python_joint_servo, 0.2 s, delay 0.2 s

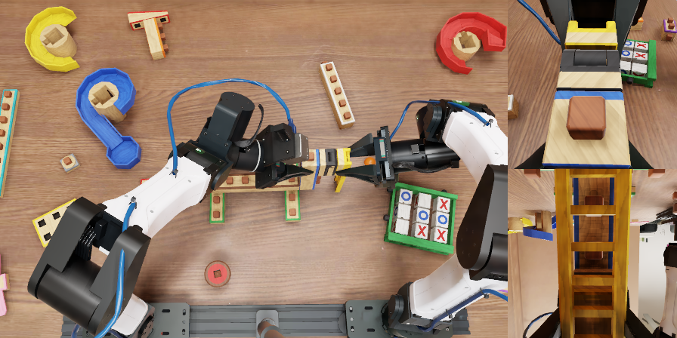R joints -9 105 63 -73 -69 64, 277 -137 160, 0 94 -34, -100 0 0, 31. L joints -31 97 52 4 51 35, 277 -69 162, 0 -91 -41, -100 0 1, 31. Camera 26 42 910, 31 -2 -95, -1 -100 2
right.servo_j([-0.151, 1.837, 1.101, -1.268, -1.197, 1.122])
right.gripper.move(0.031)
left.servo_j([-0.538, 1.694, 0.899, 0.061, 0.897, 0.605])
left.gripper.move(0.031)

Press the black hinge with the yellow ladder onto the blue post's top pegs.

right.servo_j([-0.138, 1.758, 1.111, -1.220, -1.090, 1.255])
right.gripper.move(0.000)
left.gripper.move(0.000)
